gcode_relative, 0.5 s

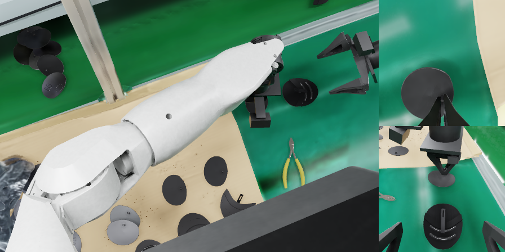R 440 -432 93, 15 87 -46, 98 -18 0, 88. L 476 -265 23, 1 1 -100, 35 94 1, 3. Camera 150 30 989, 31 -13 -94, -38 -92 0

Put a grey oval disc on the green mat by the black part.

T1 G91 G1 X0.0 Y0.0 Z0.0 A0.0 B0.0 C0.0 S88.2
T2 G91 G1 X0.3 Y-0.2 Z-5.9 A-0.2 B0.0 C0.6 S20.2
